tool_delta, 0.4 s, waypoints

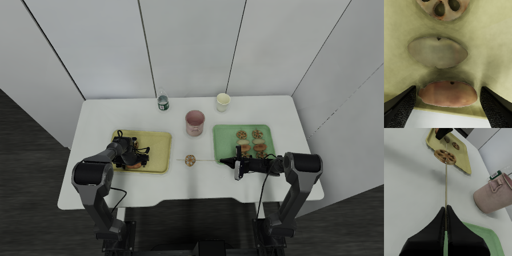R 158 967 392, -87 39 30, 0 -60 80, 1. L -259 1018 387, 0 100 -2, 99 0 11, 86. Camera 1034, 1 86 50, 100 -2 0

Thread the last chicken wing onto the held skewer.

R500500500500500500499 L500500500500500500494
